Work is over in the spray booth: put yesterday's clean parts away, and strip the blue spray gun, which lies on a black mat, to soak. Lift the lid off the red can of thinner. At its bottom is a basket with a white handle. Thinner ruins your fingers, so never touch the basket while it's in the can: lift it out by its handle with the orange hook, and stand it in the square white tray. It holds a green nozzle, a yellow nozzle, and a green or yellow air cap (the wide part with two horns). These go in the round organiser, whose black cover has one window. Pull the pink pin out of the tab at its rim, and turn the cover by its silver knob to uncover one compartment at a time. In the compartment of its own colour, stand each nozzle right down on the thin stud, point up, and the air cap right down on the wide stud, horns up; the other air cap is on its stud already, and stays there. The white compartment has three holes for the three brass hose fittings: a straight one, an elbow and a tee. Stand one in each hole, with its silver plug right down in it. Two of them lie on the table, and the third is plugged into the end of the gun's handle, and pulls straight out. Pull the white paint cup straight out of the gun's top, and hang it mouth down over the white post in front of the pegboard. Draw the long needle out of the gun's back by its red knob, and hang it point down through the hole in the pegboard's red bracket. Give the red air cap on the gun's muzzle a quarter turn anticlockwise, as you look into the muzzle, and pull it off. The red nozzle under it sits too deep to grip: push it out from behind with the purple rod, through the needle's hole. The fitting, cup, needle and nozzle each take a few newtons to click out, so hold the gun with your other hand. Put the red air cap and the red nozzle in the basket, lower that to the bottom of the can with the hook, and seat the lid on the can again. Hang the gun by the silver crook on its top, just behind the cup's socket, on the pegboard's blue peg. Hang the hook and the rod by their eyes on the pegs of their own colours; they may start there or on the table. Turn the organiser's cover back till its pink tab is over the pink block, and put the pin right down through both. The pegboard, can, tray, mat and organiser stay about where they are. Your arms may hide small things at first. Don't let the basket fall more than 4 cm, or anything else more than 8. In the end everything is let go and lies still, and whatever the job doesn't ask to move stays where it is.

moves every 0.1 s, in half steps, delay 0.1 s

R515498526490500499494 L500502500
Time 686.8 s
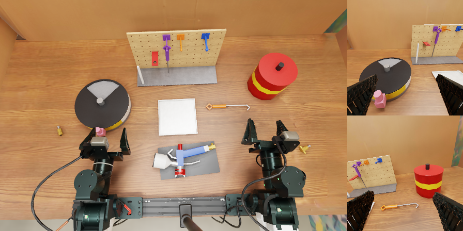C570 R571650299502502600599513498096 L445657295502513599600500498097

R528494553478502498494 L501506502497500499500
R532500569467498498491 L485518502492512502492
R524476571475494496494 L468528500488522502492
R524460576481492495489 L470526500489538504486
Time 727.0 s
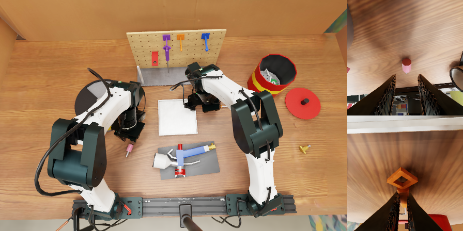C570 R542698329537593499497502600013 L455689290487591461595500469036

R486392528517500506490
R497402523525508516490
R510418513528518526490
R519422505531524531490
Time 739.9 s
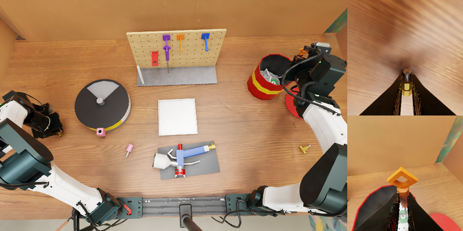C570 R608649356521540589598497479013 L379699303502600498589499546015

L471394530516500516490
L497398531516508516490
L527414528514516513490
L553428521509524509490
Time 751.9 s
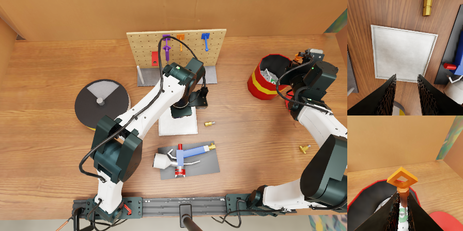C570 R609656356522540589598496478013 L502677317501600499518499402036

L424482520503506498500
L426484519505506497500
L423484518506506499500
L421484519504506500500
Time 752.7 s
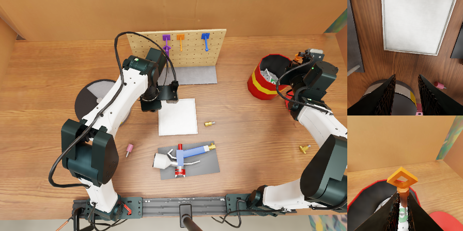C570 R609656356522540589598496478013 L477674322501600500515500401037

L413488512502506499505
L411490513503508501505
L432490510503506501500
L433494512501506502500
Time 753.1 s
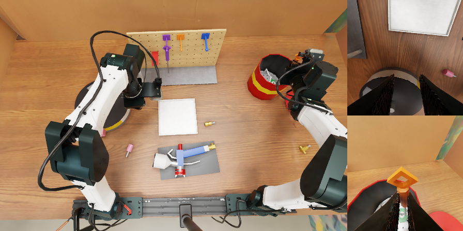C570 R609656356522540589598496478013 L463673324500600501514501401041

L428496519500506500500
L415498529502506499500
L435496527
L437500526502506499500
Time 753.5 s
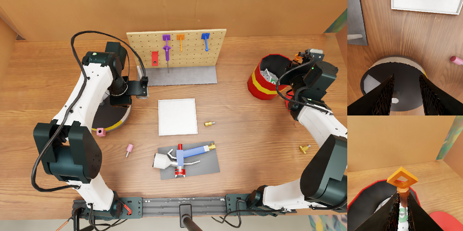C570 R609656356522540589598496478013 L452672326500600501513501401041

R500500500 L431506525500506500500
L439508523
R490500503500494504490 L432512522
R484498504500490504490 L434512521497506499500
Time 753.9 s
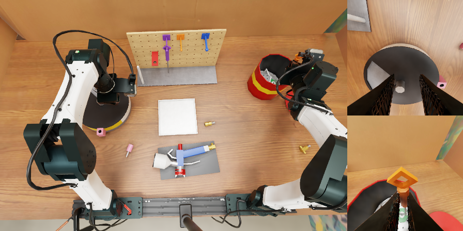C570 R609656356522540589598496478013 L442672329500600503511503401041

R482498505501488506490 L432512522
R480498505501488506490 L438512521
R484498504502490503490 L457510517
R486498503502490503490 L466514512
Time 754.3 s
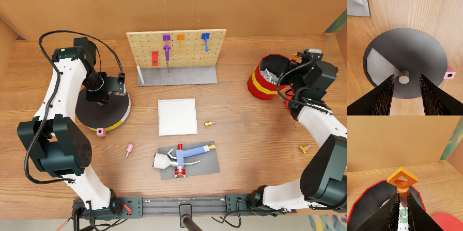C570 R607656356517540590598497482013 L433672330499600502509502400041

R486498503500490504490 L469518510497504499500
R486498503500490504490 L469520510
R486498503500492504490 L471522509
R488498502502492503490 L472520511
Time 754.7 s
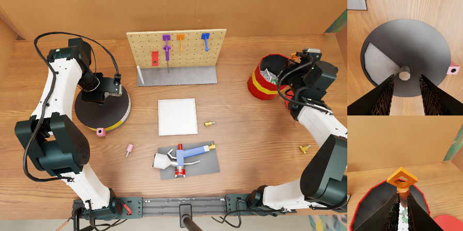C570 R605656357514540591599499486013 L429673330499600501507501400041

R488498502502492503490 L473518508496500497500
R488500502500492504490 L471520509
R489500501499494503490 L474520510
R492500502 L481514511
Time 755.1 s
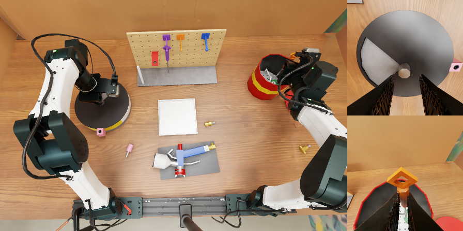C570 R604656357511539591599500488013 L426675330500600500506500400041

R494500501 L486512512
R494500501 L489510513
R497500502 L488510511
R497500502 L488512511
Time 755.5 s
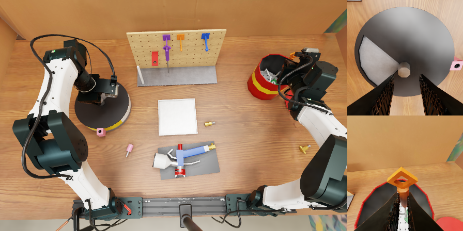C570 R603656357510539591599500489013 L426675330500600499505499400041

L488512511
L492510507
R501496502 L497504506
R501494502 L500500504
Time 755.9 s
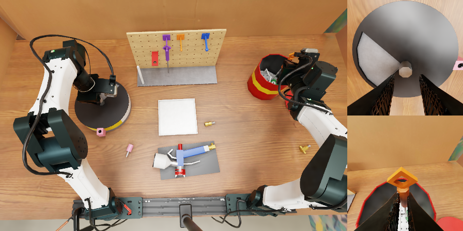C570 R603657357509540591599501490013 L424676331500600499506499400041

R501494502
R501494502
R501492502
R501494502
R506464506508500498490
R509434509516502496490
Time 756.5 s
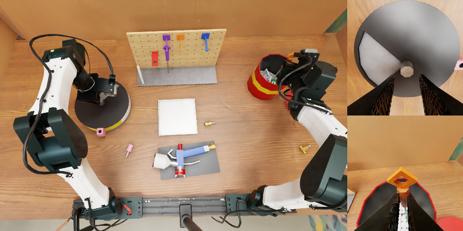C570 R603657357509540591599501490013 L424676331500600499507499400041

R508422507516502496490
R506418503513502495490
R505416497511502496490
R505410497511502496490
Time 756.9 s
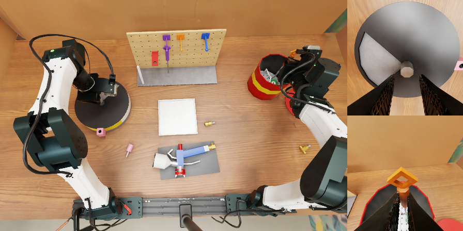C570 R603653358509540591600501490013 L424676331501600499507499400041

R505398497513502495490
R505382497516502496490
R505362497519502494490
R507336496523502492490
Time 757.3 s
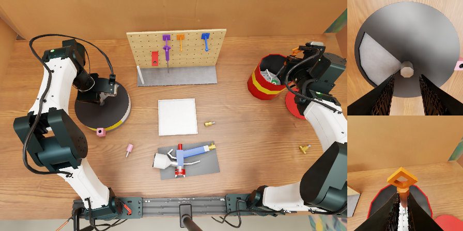C570 R603650357508545589599503490013 L424676331501600499507499400041

R506346499526502490490
R504342495526502490490 L503508494497500499500
R504350491523502492490 L507516487495502498500
R505368493521502493490 L507518487493502499500
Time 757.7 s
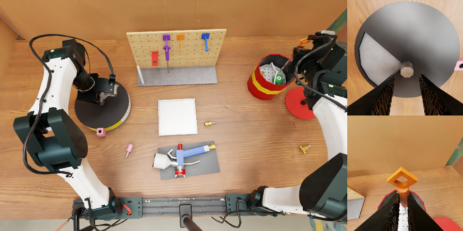C570 R603639357508544589599502490013 L424676331501600499507499400041

R505362493525502491490 L504530486493502499500
R503364489523502492490 L503540489
R502366487523502492490 L500546488496504500500
R502372487523502492490 L499540487495504498500
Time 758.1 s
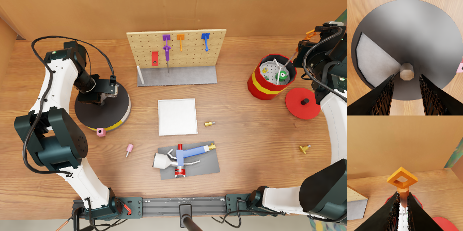C570 R603631357508544589599502490013 L424679331501600499506499400041

R502380492521502493490 L501536486495502498495
R502388495518502495490 L502534487496502500495
R501394497518500495490 L504534486
R500404500518500495490 L504532486493502499500
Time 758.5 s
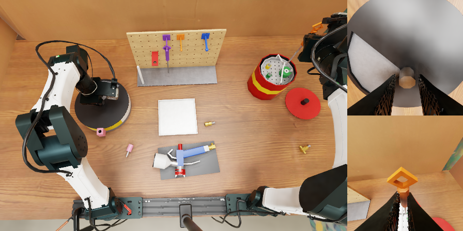C570 R603624357508544590599502490013 L424683331501600499506499400037

R500416500511500496490 L502520495496502500500
R499424498508500498490 L500510504500502500500
R500432500510500497490 L500504504
R501442502513500495490 L500502504
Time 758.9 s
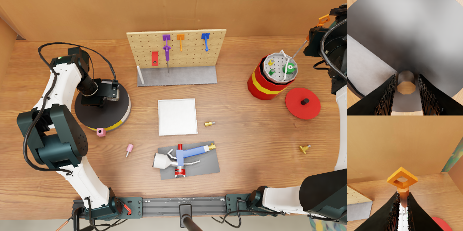C570 R603618357508545589599503490013 L424685331501600498506498400037

R501452502513500495490 L499504503
R501456502511500496490 L499504503
R501456502511500496490 L499504503
R501456502511500496490
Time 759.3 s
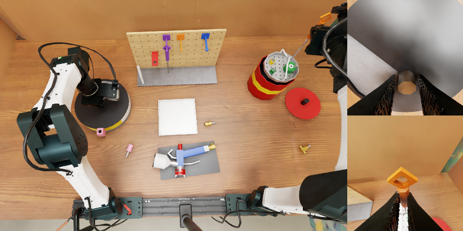C570 R603617357508544589599502490013 L424685331501600498505498400037

R500458500511500496490
R500468500510500497490
R499478498506500499490
R498484497
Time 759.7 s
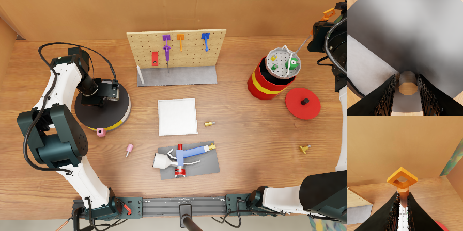C570 R603613358508541591600502490013 L424685331501600499505499400037

R498486497
R498490497
R498490497
R500490496
R498490497
R498490497
R498492497
R498492497
R498492497
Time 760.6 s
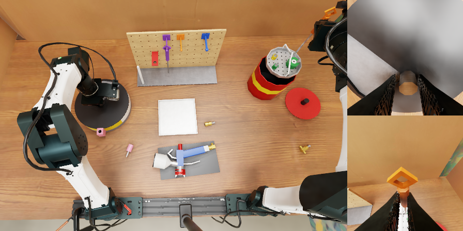C570 R603612358508540591600501490013 L424685331501600499505499400037

hold
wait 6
R498502492
R496502484
R485502481
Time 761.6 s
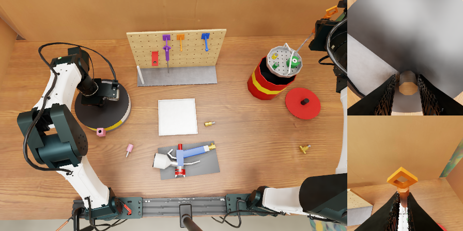C570 R603611357508539592600501490013 L424685331501600499505499400037

R478506480498498501490
R461520480494496501490
R452536479490494503490
R437546473488492502490
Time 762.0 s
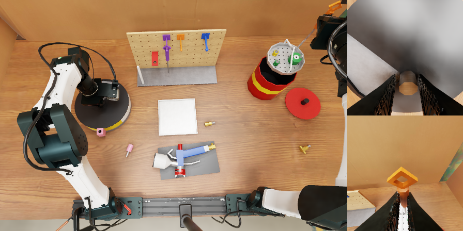C570 R598604354506535594600500493013 L424685331501600499505499400037

R430550468488492502490
R451548475488496502490
R452548476488496502490
R449554474487496501490
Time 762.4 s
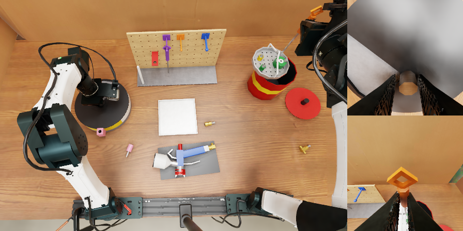C570 R586604350499534594600501501013 L424685331501600499505499400037

R456560479487498501490
R452558476488498500490
R447556475488498500490
R455552482488498500490
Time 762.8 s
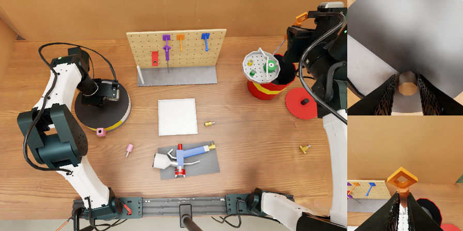C570 R576605346493535594600501507013 L424685331501600499505499400037

R454550480490498499490
R451558477490498499490
R458562482488500500490
R456560483488500500490
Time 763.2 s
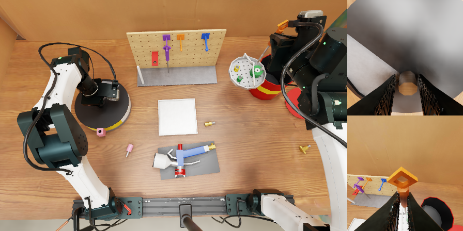C570 R564606341487534593599501514013 L424685331501600499505499400037

R451560482487498498490
R459560484489500497490
R458560482489500497490
R453564481489500497490
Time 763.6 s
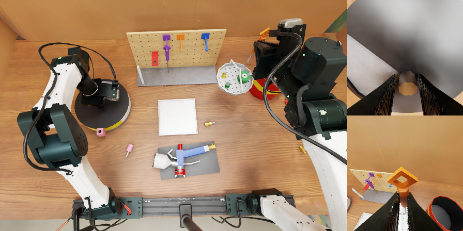C570 R554608338481534592598502519013 L424685331501600499505499400037

R462562485489500497490
R459564484489500497490
R451566482489500497490
R460564486488502495490
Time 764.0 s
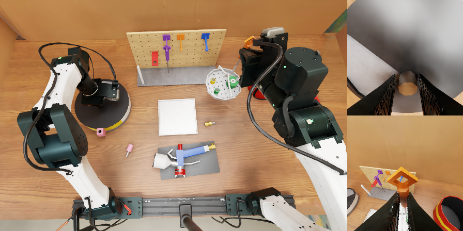C570 R544610334476534591597502525013 L424685331501600499505499400037

R457566485490502494490 L500498500500500500463
R454568484490502494490 L500500500500500500463
R463566487490502494490 L501498502501500502477
R466576492487504493490 L501498502501500502477
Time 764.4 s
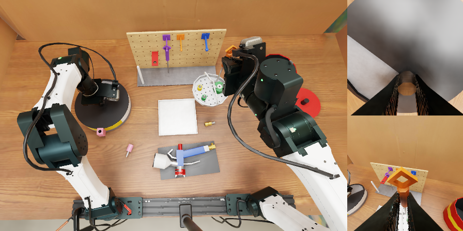C570 R533613330470534589595503531013 L424685331501600498505498400024

R460586495486502492490 L501500502501500502477
R456594495484502488490
R449598492484500488490
R444600490484500488490
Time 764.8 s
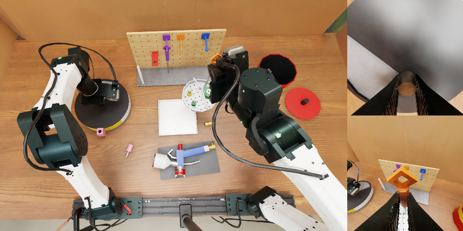C570 R524616326466535587593503536013 L424685331501600498505498400024

R459592493486502487490
R458596491486504487490 L500500500500476500490
R455598489489502488490 L500500500500452500490
R466596492489504488490 L501500502500452500490
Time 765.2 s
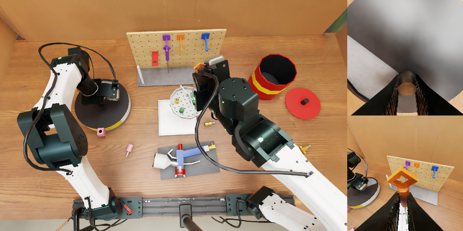C570 R513621323461535585591503541013 L424685331501600498509498400024

R471606493487504485490 L501500502500430500490
R471612493488504486490 L500500500500412500490
R480600497488506486490 L500500500500428500490
R490610499487506485490 L500500500498420501490
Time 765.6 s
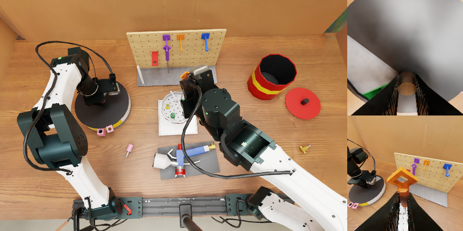C570 R505627320457535583589504545013 L424685331501600499540499408024

R496608500489508485490 L501500497498418501490
R499604498489508485490 L501500497498424501490
R505606502488508484490 L501500497498420501490
R511600503489508485490 L501500497498418501490
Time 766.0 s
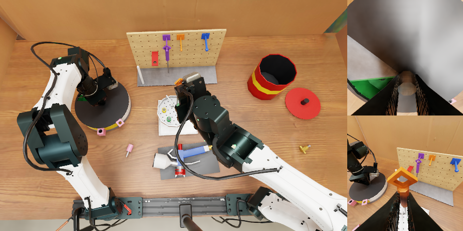C570 R502633319456535583589504545013 L424685332501600499570499429024

R514594504489508485490 L501500497498422501490
R514590501488508484490 L501500497498410501490
R514584501489508485490 L501500497498398501490
R514572504492508486490 L498500497498410501490
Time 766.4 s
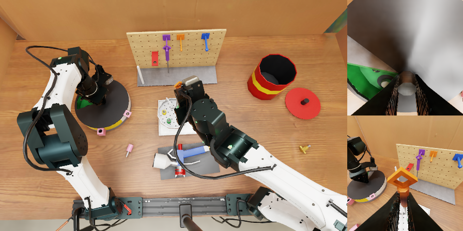C570 R502637319456536583589504545013 L424685332501600499593499462024

R512562505492508486490 L498500497498428501490
R510556506493508488490 L501500497498444501490
R508550507493508488490 L501500497498452501490
R508550507493508488490 L501500497498466501490
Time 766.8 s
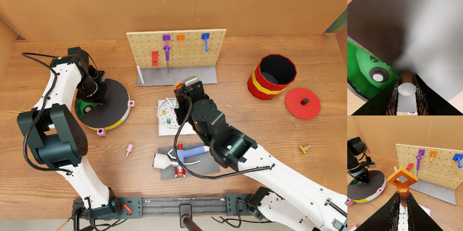C570 R502637319457535583589504545013 L424685332501600499600499496024

R508550507493508488490 L501500497498480501490
R508550507493506488490 L501500497498490501490
R510548506493506488490 L501500497498494501490
R510548506493506488490
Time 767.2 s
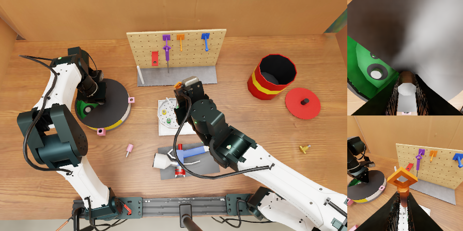C570 R502638320457536583589504545013 L424685332501600499600499506024

R509542504494506490490
R510534501496504493490
R508526498497504495490
R503518498
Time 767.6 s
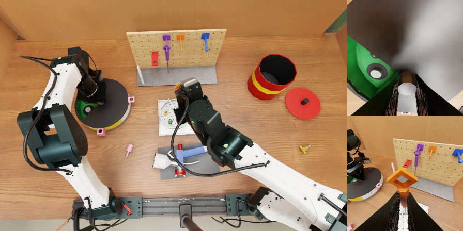C570 R503642320460539583591502542013 L424685332501600499600499508024

R502506499
hold
hold
hold
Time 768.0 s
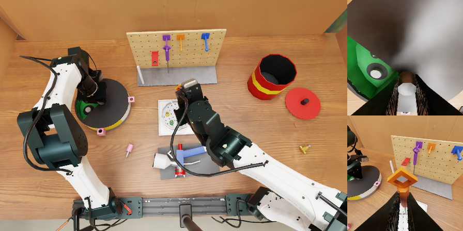C570 R503644320462540583591501542013 L424685332501600499600499508024

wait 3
L498500501500500500527
L498500501500500500527
L498498501500500500521
hold
hold
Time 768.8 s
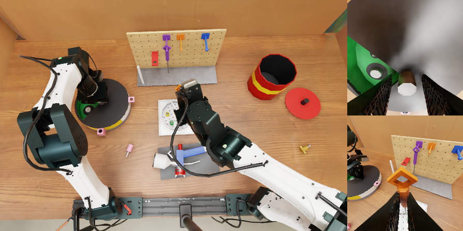C570 R503644320462540583591501542013 L424686331501600499600499508049

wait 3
R502512503
R503524505 L500498504
R503534505 L501476513508502502500
R503540505 L499454523515502503500
R503542505495500496490 L498436522515502503500
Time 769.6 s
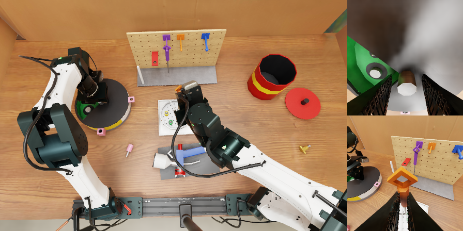C570 R503646320461538584591502542013 L424686331501600499600499508049

R503538505 L498424517514500504500
R503526505 L499432514513500502500
R503524505 L499432514514500504500
R502522503 L498432513514500504500
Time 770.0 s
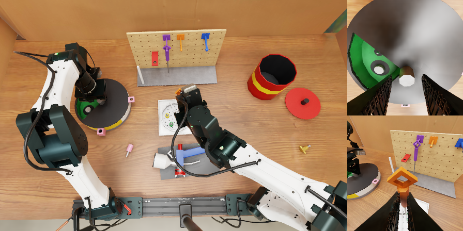C570 R503650320461539584591501542013 L424681332501600498600499508049

R500524504 L498430513515500503500
R503524505 L498434513515500503500
R503522505 L499436510515500503500
R502522503 L500440512515500503500
